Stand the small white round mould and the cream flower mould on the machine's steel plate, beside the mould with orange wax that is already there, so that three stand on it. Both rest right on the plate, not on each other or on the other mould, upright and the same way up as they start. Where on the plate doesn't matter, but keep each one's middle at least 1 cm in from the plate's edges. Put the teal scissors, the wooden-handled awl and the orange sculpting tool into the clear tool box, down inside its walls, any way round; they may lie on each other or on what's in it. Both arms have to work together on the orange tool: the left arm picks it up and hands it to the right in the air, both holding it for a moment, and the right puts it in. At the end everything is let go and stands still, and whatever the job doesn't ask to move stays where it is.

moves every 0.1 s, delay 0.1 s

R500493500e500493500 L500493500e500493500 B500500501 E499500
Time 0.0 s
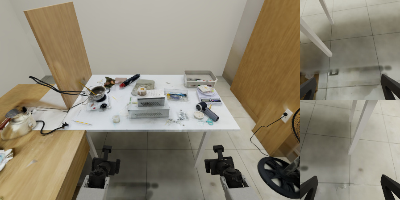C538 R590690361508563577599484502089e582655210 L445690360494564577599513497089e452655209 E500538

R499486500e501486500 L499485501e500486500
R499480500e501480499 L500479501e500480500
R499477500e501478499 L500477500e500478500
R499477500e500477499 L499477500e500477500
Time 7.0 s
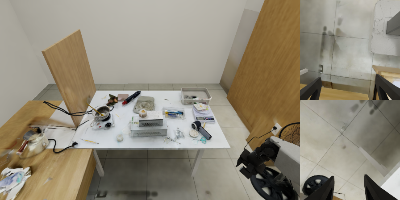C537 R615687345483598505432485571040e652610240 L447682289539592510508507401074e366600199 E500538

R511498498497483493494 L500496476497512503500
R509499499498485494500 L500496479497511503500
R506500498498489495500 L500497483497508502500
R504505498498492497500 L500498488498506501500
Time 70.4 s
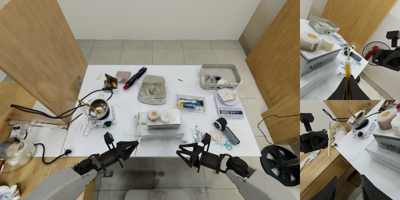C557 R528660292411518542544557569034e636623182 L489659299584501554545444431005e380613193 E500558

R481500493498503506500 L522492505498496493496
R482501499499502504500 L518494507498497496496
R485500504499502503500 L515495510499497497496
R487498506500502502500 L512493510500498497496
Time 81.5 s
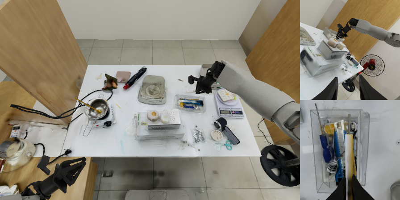C557 R571688382474596503512501599008e620607282 L438652278580493560543436436029e356562205 E500558

hold
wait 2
R497508501
R493517502
R490524502
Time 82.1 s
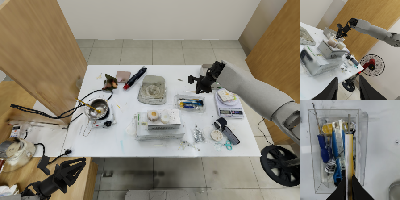C557 R571690384474596504512499599008e618608283 L438652278580493560543436436029e356562205 E500558

R488525500
R490521500
R494519498
R498516498
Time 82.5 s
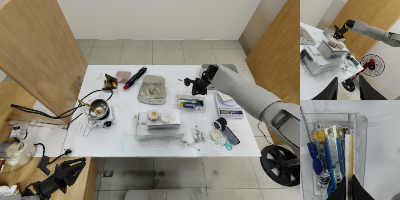C557 R567698385473596504511499599008e612610284 L438652278580493560543436436029e356562205 E500558

R500514498
R500510497
R499509497
R499509498
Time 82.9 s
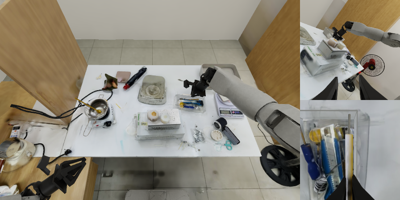C557 R568702385473596504512499599008e609612285 L438652278580493560543436436029e356562205 E500558

R500509498
R499507497
R499506497
R500506498
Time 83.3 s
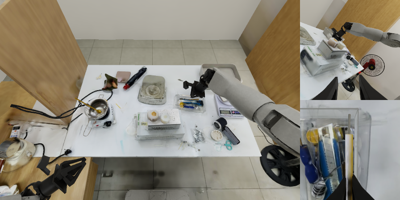C557 R567704385473596504512499599008e608612285 L438652278579493560543436436029e356562205 E500558

R500505497499499499514
R500503497499499499511
R499501498499500500509
hold
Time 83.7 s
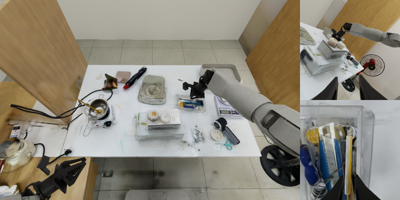C557 R567705385474597503511500599017e607612285 L438652278579493560543436436029e356562205 E500558

hold
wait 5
R502486499
R504472499
R511458490501496499507
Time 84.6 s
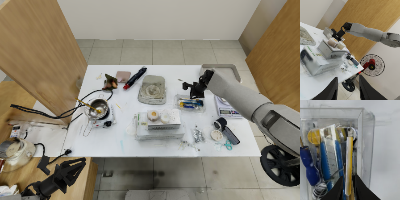C557 R566702383474597502510501599017e611611284 L438652278579493560543436436029e356562205 E500558

R521453481502493497507
R526465472502490495516
R528482468502489493513
R523494464501489493507
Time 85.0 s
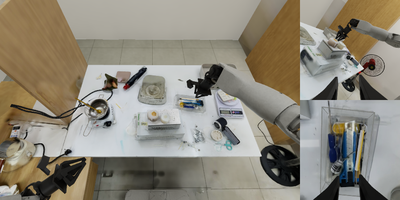C557 R573688376479598503498497600033e625606278 L438652278579493560543436436029e356562205 E500558

R519497462501488494513
R517498460501487495512
R519497463501488495507
R522496464501489494513
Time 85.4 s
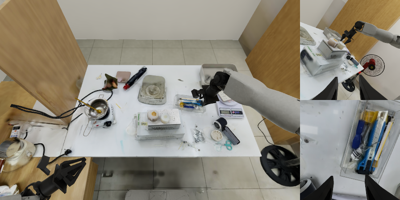C557 R578687362485599502481495598045e637602270 L438652278579493560543436436029e356562205 E500558

R521496464501489494513
R519496463501488495508
R518496463501488495513
R520495463501488494512
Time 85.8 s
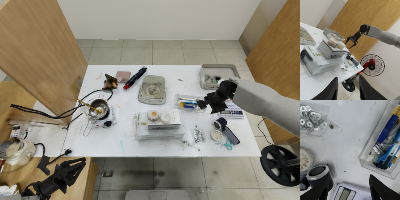C557 R585685349492600502465495593061e647598262 L438652278579493560543436436029e356562205 E500558

R519495464501488494508
R518496464501488494513e520488474
R518496465501489495513e519488474
R516498465500490496508
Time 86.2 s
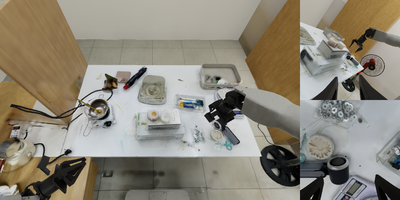C557 R591684335500600504449497586078e654593254 L438652278579493560543436436029e356562205 E500558

R513498476500493496500
R510504485501496497507
R506510490501497498507
R505513489500497499500
